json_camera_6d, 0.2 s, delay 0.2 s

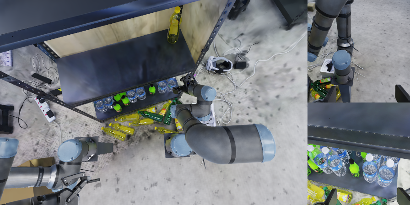R 170 -119 1096, -38 -24 89, 85 -48 23, 88. L -163 283 482, 77 9 63, 14 94 -31, 87. Camera 1677, 0 -26 -97
{"right": {"position": [0.170, -0.119, 1.096], "rotation": [-0.373, -0.844, -0.387, 0.845, -0.481, 0.234], "gripper": 0.088}, "left": {"position": [-0.163, 0.283, 0.482], "rotation": [0.624, -0.330, -0.708, 0.142, 0.939, -0.313], "gripper": 0.087}}

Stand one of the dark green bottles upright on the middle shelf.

{"right": {"position": [0.149, -0.035, 1.230], "rotation": [-0.615, -0.766, -0.188, 0.706, -0.641, 0.302], "gripper": 0.088}, "left": {"position": [-0.163, 0.283, 0.482], "rotation": [0.623, -0.330, -0.709, 0.141, 0.939, -0.313], "gripper": 0.087}}
